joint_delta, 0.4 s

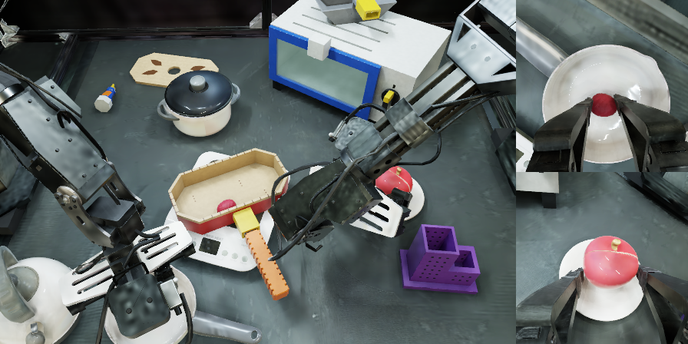R joints 18 42 1 -17 109 151, -33 -182 31, 54 -72 -43, -71 -67 24, 53. L joints -30 12 31 -12 33 38, -212 151 18, -23 -13 -96, -51 86 0, 20. Camera -425 2 559, 63 2 -77, 1 -100 -2

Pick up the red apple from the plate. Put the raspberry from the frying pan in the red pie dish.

R500473502498524492487 L505453478516569484491
